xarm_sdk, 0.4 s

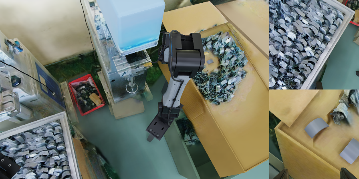R 175 -583 7, 8 -76 -65, -100 -9 -1, 47. L 270 271 296, 44 0 -90, 1 -100 0, 98. Camera 0 22 808, 23 -32 -92, -79 -61 1
right.set_servo_cartesian([175.2, -583.1, 6.6, -179.1, -49.7, -85.4])
right.set_gripper_position(406)
left.set_servo_cartesian([270.5, 271.5, 296.2, 179.9, -26.1, 0.4])
left.set_gripper_position(850)

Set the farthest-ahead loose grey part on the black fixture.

right.set_servo_cartesian([179.9, -616.8, -5.2, -180.2, -49.5, -95.0])
right.set_gripper_position(397)
left.set_servo_cartesian([270.5, 271.5, 296.4, 179.9, -26.1, 0.4])
